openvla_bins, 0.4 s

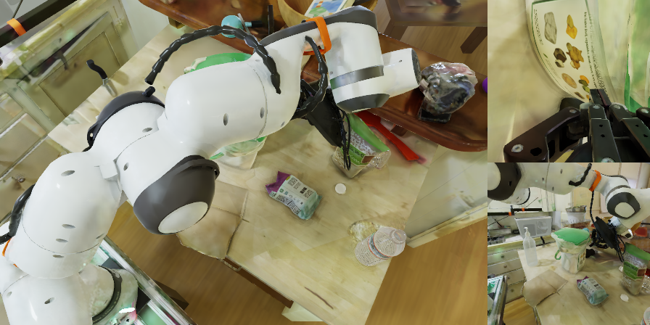R 94 -146 836, -66 10 74, -65 -55 -51, 0. Camera 840, 1 -45 -89

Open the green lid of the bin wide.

131 110 93 128 128 128 0
